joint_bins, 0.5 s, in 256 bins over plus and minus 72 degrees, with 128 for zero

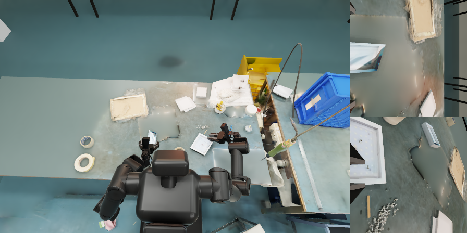R joints -4 -30 -6 -90 1 25 81, 420 -276 60, 24 80 -55, 88 -42 -23, 28. L joints 27 24 -13 -140 30 41 35, 362 177 92, 85 -1 -53, -1 -100 0, 107. Camera -120 -34 1335, 49 2 -87, 4 -100 0

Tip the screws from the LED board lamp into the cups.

123 130 132 136 130 124 126 65 128 128 128 128 128 128 128 254
